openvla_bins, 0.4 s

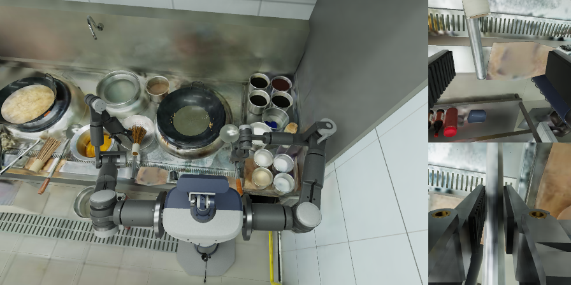R 119 112 1313, -7 29 95, 100 -2 7, 13. L -509 -1 1316, 21 60 77, 98 -11 -18, 72. Camera 1378, 2 -48 -88

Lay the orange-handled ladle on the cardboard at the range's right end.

130 161 178 133 132 128 1 128 128 128 128 128 128 254
